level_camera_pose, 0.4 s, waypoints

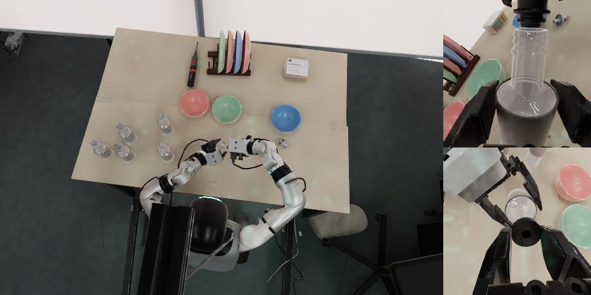R 40 1171 358, -66 71 23, 13 -20 97, 28. L 3 1237 381, 72 38 58, 37 49 -79, 53. Camera 1367, 0 96 29, 100 0 0
R510793339434571523513480597028 L501809345572538558537549421053

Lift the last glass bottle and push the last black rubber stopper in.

R508796340433571522513481597016 L501809345572538558537549421042
